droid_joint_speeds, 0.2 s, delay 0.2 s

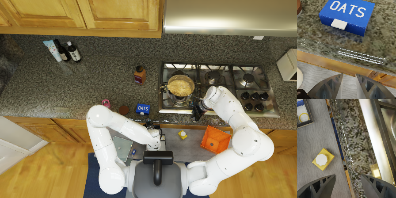R joints 72 -59 -88 -101 82 15 57, 401 -240 134, 8 25 -97, 96 -29 0, 30. L joints -29 -69 28 -136 -160 -39 80, 371 59 37, 62 13 -77, 20 -98 0, 16. Camera -99 27 1172, 51 2 -86, 2 -100 -1

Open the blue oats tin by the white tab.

[0.00, 0.00, 0.00, 0.00, 0.00, 0.00, 0.00, 0.64, -0.28, -0.16, 0.25, 0.01, -0.17, -0.22, -0.21, 0.81]
